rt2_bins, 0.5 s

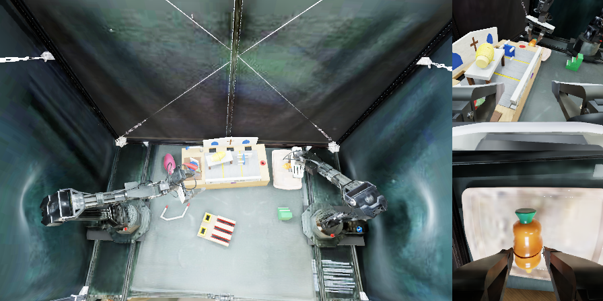R 287 -323 63, 19 1 -98, -98 2 -19, 32. L 144 122 194, 34 -87 -35, -91 -39 10, 65. Camera -198 29 1249, 43 -2 -90, 2 -100 3

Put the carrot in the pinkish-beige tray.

0 128 128 117 127 129 129 255 128 128 128 128 128 128 0
